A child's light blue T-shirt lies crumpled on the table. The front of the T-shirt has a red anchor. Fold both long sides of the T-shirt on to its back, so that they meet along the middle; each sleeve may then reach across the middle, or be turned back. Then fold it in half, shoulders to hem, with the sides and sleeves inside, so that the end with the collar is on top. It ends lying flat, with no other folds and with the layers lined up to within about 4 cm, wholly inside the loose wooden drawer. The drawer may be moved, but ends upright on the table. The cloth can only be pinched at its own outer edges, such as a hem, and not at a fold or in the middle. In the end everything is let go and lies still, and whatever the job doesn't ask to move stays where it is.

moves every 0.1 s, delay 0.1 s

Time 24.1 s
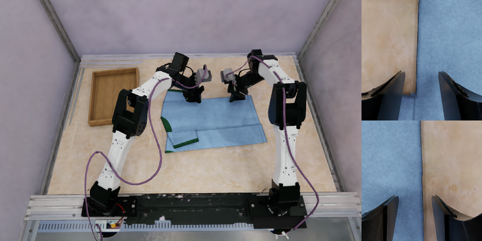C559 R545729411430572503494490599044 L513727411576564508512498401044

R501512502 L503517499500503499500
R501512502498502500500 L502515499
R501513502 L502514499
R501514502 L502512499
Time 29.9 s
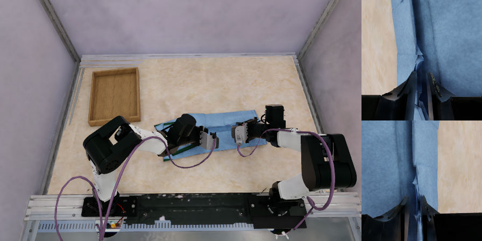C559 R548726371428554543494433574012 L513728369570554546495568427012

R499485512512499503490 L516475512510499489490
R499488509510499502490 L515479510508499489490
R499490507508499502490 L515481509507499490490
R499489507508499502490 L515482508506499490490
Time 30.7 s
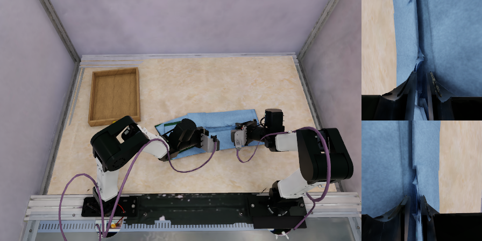C559 R548729372427550547494428569012 L514730369571549550499573431012

R500489504504499502490 L511484506503500492490
R500489503503499502490 L511484506503500493490
R500489503504499502490 L511484506503500493490
R500489503503499501490 L511484506503500493490
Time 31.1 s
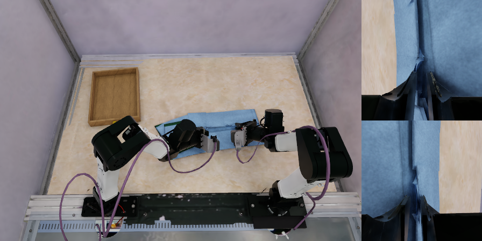C559 R548729372427550547494427568012 L514730369571548551499573432012

R500489503503499501490 L510484505502500493490
R500490504503499501490 L510484505502500494490
R499490504503500501490 L509485505502500494490
R499492504 L508486504502500495490
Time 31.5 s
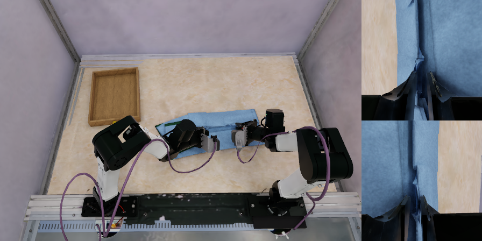C559 R548729372426549547495427568012 L515729370572547551501573432012

R499494503 L508487504502500496490
R499496503 L506489504502500497490
R499498502 L505492502
R499498502 L502495501
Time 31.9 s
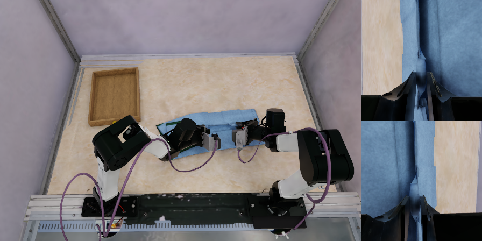C559 R548727372426548548495426567012 L516727371573544552503574433012

R499498502 L501497500
R499498502 L500497501
R500498502 L500497501
R500498502 L500497501
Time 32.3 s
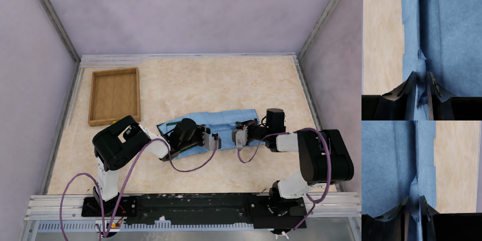C559 R548727372426548548495426567012 L517727371574543552504574433012

R501498502 L500498501
R500498502 L500498501
R500498502 L500498501
R500499502 L500498501
L500498500
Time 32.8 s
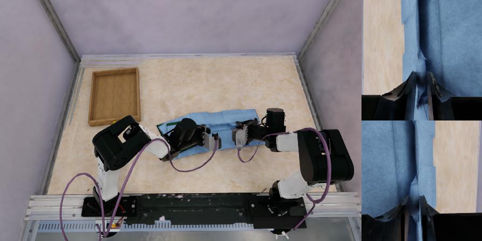C559 R548727373426548548496426567012 L517727371574543552504574433012

hold
hold
hold
hold
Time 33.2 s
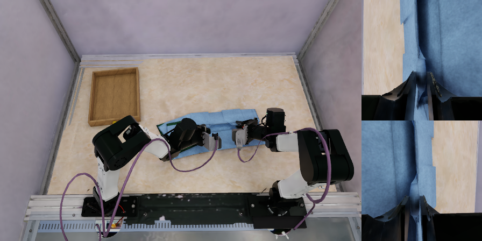C559 R548727373426547548496425566011 L517727371574543552504574433012

hold
hold
hold
hold
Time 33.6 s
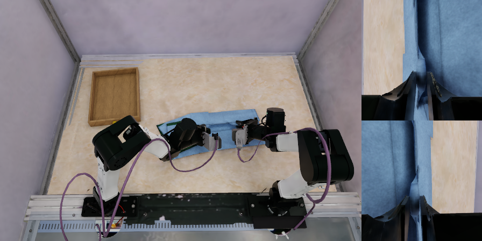C559 R548727373426547549496425566011 L517727371574543552504574433012

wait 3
R500501499500500500519 L500499500500500500519
R500501499500500500519 L500499500500500500519
R500501499500500500517 L499500500500500500517
hold
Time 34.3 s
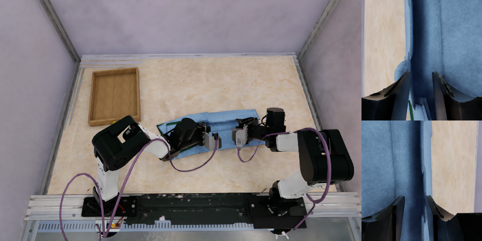C559 R548727373426547549496425566028 L517726371574543552504574433028

hold
R500502499 L499502500
R500502498 L499503500
R506490494 L493492496
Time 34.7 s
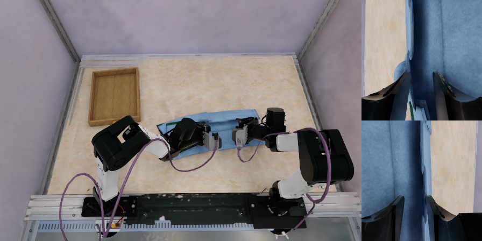C559 R548726373426547549496425565029 L517726371574542552504574433029

R512479490 L486481493499500501500
R521462481498501500511 L472469492498498505516
R528449474498502501511 L458467491495496511516
R526453470496502501508 L452486492491495517511
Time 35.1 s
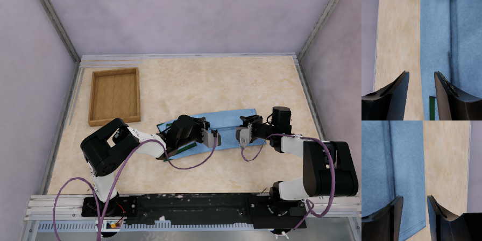C559 R553718372428545553497422563035 L516714370576537554507577436038

R521464465493502502500 L448509496487494522500
R516478462490502502500 L449527498484494525500
R508492468489500503500 L462532498486496522500
R506492473491500503500 L459526499487495520500
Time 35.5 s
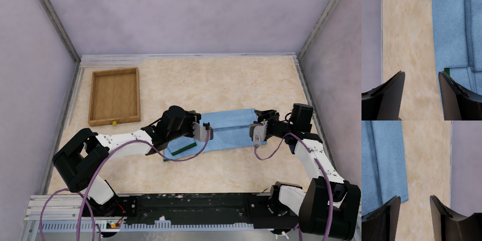C559 R562703367432544558500420561039 L504706370568548555502574433045

R505490477493500503500 L455519500487494519500
R507487480494501502500 L452514502488493518500
R503488484497500502500 L448511503488492517500
R498493488497499502500 L447514501487493517500
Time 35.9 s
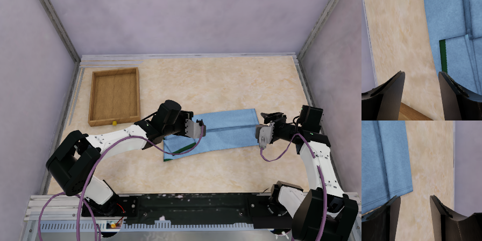C559 R566699362434546559503423564039 L493708372558561554496568427045

R495501490496498503500 L443516500486493518500
R496501492496498503500 L457516497488495515500
R497500494497498502500 L458514495487495514500
R497500495498498502500 L457513495486495513500
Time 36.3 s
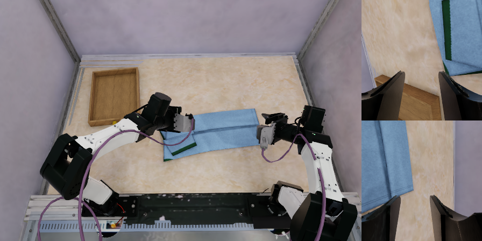C559 R565699361433547558503424565039 L479709375546571554495562422045

R498499496 L449512498485494514500
R498499498 L458510497487495511500
L460511494486496511500
L460512491484497511500
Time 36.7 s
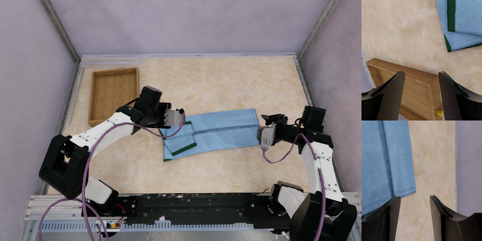C559 R565699359432546556503425566039 L467709377535579551496556417045

L452512494483495511500
L461513494485496509500
L461517491483497509500
L461520489481497509500
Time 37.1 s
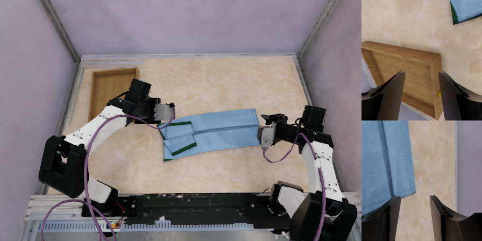C559 R565698359431546556503425566039 L455707379526583549498551414045

L454519491479496509500
L462518491482496507500
L464519488481497506500
L464519487480497505500
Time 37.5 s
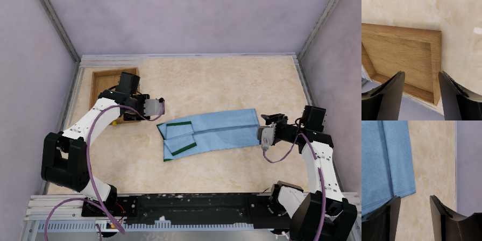C559 R565698359431546556503425566039 L443707381518588543501544410045

L457518489478496505500
L450518491476495504500
L451519488474497503500
L464519485475499501500
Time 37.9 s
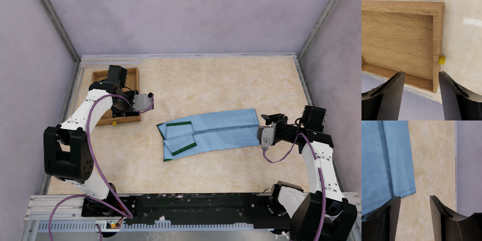C559 R565698359431546556503425566039 L430707384512593535505534406045

L469522482474500499500
L474524480475501497500
L475524480475500496500
L478523479477500496500
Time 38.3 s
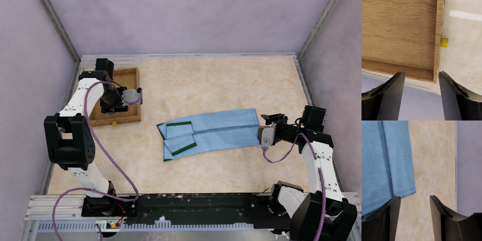C559 R565698359431546556503425566039 L419709386510597523508523403045

L484521479479500496500
L490519479482501496500
L493518480483500496500
L494518480484500496500
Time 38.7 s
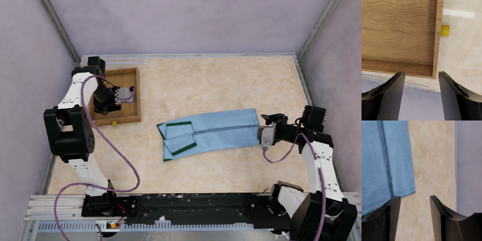C559 R565698359431546556503425566039 L413711386510598515509514401044

L494518481485499496500
L494518481485499496500
L494517481485499496500
L496516482486499496500
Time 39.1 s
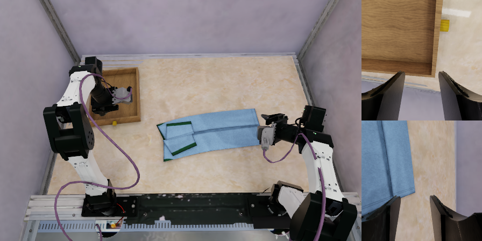C559 R565698360431546556503425566039 L410713386510599512510511401044

L499515482487500496500
L502514480487500496500
L503514481487500496500
L503514481488500496500
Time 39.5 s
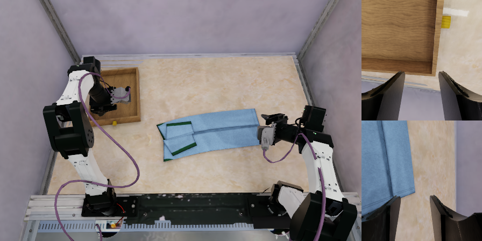C559 R565698360431546556503425566039 L409713387510599511510510401044

L503514481488500496500
L502513482489500496500
L502508484491500497500
L502503489494500498500
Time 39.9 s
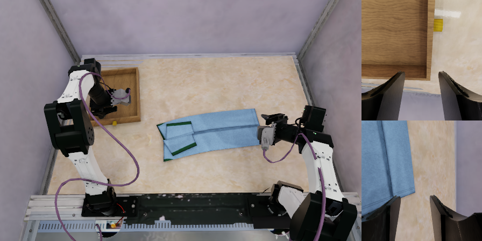C559 R565698360431546556503425566039 L409716384512599504510502401044

L502499494497500499500
L501498498
hold
hold
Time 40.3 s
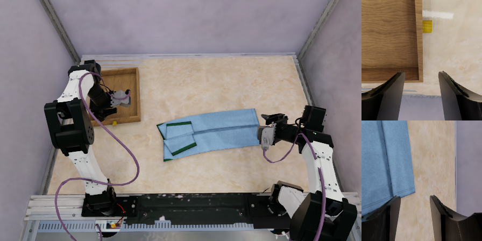C559 R565698360431546556503425566039 L409717382514599499510498401044

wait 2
L500508502
L500516502
L500524502
L500530500
L500531499
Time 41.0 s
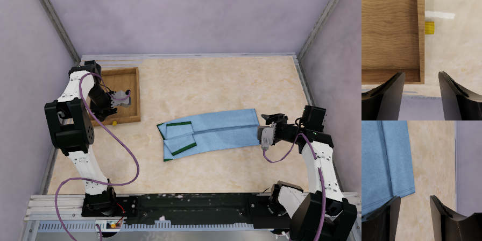C559 R565698360431546556503425566039 L409719382514599500510499401044

L500526500
L500519502
L500517501
L500517500
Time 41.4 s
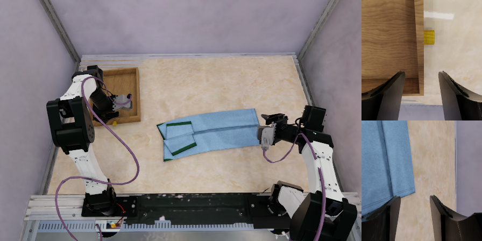C559 R565698360431546556503425566039 L409724382514599500510498401044

L500519498
L500519497
L500519498
L501515498
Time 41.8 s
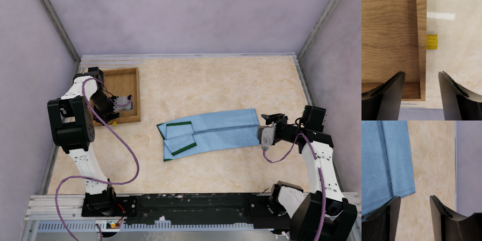C559 R565698360431546556503425566039 L409727382514599500510499401044

L500512498
L500510497
L501509496
L501509496499499500460
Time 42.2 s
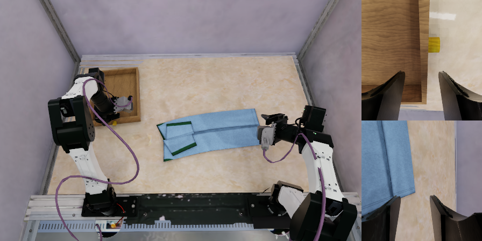C559 R565698360431546556503425566039 L409728383514599501510499401044

L501509495499499500460
L501508496499499500468
L500506498500500500493
L500506498500500500493
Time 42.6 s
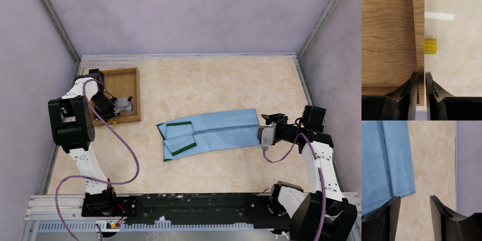C559 R565698360431546556503425566039 L409729382514599500511498401008

L500506498499500500493
L500506498
L500506498
L500506498
L500506498
L500506498
L500506498
L500506498
L500506498
L500506498
L500506498
L500506498
L500506498
L500506498
L501499498
L501493497
L508485494499495500493
L515478492500491500492
L526474486500483500493
L537470480500477500493
L530472480500479500493
L530473480501476501493
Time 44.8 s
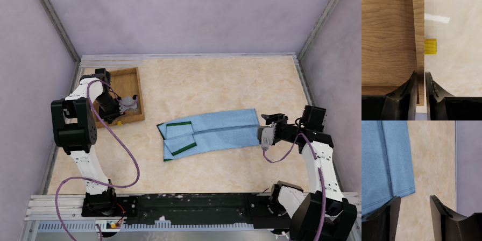C559 R565698360432546556503425566039 L417727379514599500520497402008

L529473483502473501493
L533475483503469502493
L534476484503466502493
L533478487504465503493
